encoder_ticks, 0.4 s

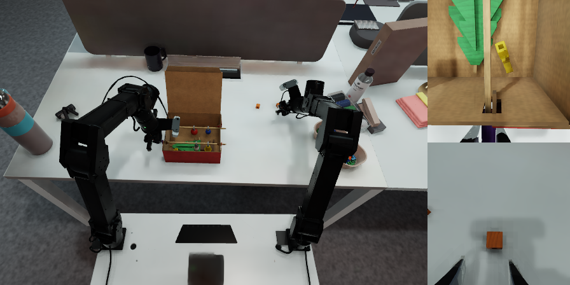R joints -9 124 87 -14 -24 -28, 546 -322 43, 63 32 -71, 44 -90 0, 35. L joints -14 104 82 -63 11 77, 334 180 75, 0 -20 -98, -100 2 -1, 11. Camera -182 -1 871, 54 -2 -84, 0 -100 3
1941,3456,3041,1893,1773,1730,35,1884,3235,2981,1335,2174,2923,11

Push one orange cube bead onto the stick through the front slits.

1937,3466,3049,1898,1780,1739,36,1884,3235,2981,1335,2174,2923,0
